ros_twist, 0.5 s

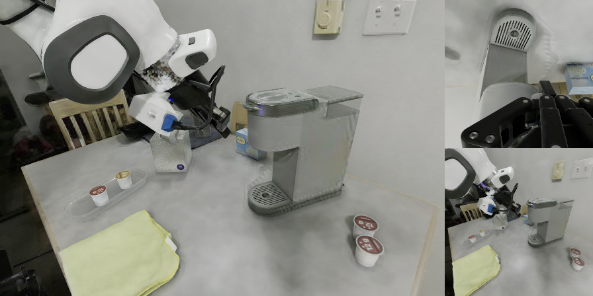R 612 -110 244, 56 -10 -82, 17 98 -1, 0. Camera 269 -427 446, 64 61 -46, 66 -75 -6

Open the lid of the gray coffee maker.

twist: {linear: {x: 0.013, y: -0.023, z: 0.009}, angular: {x: -0.01, y: -0.07, z: -0.03}}
gripper: {position: 0.000}
